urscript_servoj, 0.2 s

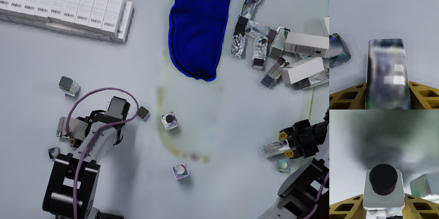R joints -27 132 103 -86 -16 32, 323 -324 35, -23 44 -87, -89 -46 1, 34. L joints -6 102 48 -45 -47 -102, 250 303 26, -3 74 -68, 100 3 -1, 34. Camera 146 10 1259, 18 3 -98, 17 -98 0
servoj([-0.4785, 2.3068, 1.7942, -1.4995, -0.2845, 0.5539]) # right
rq_move(162) # right
servoj([-0.1088, 1.7879, 0.8370, -0.7799, -0.8159, -1.7771]) # left
rq_move(162) # left

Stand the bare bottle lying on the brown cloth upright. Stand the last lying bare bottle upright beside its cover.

servoj([-0.4792, 2.2564, 1.7522, -1.4610, -0.2868, 0.5339]) # right
rq_move(255) # right
servoj([-0.0897, 1.7569, 0.8661, -0.8286, -0.7708, -1.7377]) # left
rq_move(255) # left
